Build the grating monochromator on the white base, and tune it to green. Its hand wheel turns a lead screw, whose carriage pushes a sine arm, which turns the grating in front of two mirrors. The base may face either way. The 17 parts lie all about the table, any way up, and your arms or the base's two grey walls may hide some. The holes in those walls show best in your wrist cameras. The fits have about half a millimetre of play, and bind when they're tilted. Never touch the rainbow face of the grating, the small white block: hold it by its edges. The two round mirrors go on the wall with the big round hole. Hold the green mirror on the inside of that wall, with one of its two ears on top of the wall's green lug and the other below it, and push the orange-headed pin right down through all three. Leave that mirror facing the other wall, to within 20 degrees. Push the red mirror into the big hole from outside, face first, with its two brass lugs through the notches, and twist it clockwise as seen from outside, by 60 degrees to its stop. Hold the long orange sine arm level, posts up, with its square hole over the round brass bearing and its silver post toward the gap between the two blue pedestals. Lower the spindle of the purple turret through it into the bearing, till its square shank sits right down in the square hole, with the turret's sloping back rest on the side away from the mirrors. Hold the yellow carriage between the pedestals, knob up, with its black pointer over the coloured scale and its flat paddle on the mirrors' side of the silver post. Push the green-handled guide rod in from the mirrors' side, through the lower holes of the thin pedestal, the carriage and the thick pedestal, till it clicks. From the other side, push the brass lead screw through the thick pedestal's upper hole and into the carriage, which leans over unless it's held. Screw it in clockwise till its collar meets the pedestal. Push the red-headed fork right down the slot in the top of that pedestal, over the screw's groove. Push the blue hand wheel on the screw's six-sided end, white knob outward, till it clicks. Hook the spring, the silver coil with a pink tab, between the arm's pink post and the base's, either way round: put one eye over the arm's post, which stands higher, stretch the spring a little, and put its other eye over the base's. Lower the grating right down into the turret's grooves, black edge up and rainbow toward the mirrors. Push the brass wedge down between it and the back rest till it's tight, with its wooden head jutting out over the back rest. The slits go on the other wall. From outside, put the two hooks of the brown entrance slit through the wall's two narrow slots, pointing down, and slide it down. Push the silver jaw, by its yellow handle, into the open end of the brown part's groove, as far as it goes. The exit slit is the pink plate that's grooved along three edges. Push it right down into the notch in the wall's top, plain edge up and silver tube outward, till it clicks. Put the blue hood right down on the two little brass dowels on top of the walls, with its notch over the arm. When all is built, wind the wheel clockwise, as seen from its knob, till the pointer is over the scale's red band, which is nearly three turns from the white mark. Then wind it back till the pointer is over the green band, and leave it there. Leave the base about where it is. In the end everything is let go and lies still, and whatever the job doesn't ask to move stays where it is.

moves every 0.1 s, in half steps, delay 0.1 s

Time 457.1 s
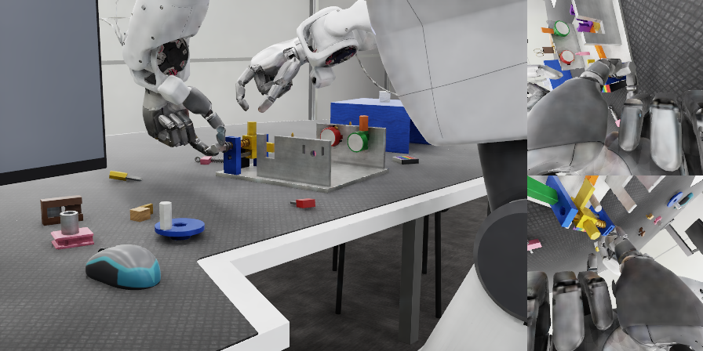C511 R494523565468586460578500438029e611468590 L480541545571569487439570538012e486442481

L499500501523500528491
L499498501523500528491
L500498500523500528491
L500498503523500528491
L500500503521500530491
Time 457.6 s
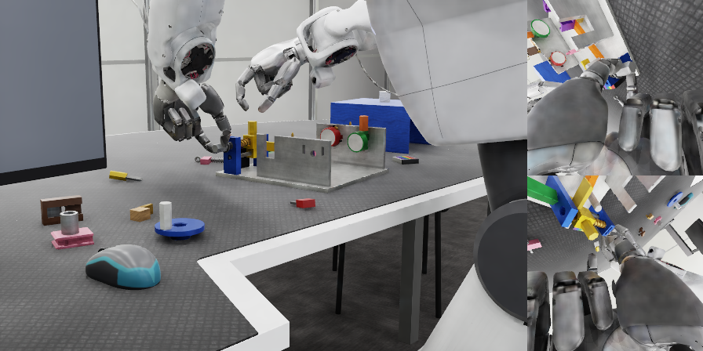C511 R494523565468586460578500438029e611468590 L481541546552585502425544549012e484433476

L501500501523500531491
L499500501524500530491
L499500501523500528491
L501500501523498528491
L501500501521498530491
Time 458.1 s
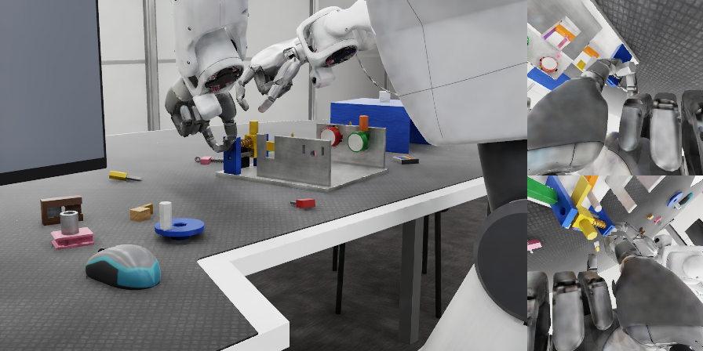C511 R494523565468586460578500438029e611468590 L481542546527594522418511555012e484430475

L500500503521500530491
L501500504523500528491
L500500503523500528491
L500500503524500530491e473552465
L497498503521502524491
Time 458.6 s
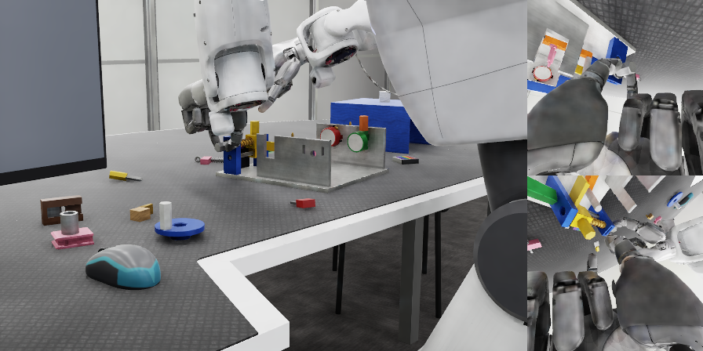C511 R494523565468586460578500438029e611468590 L482542547502591540419477555012e486433479

L496498501514502514491e476538459
L497498500504500504491
hold
hold
hold
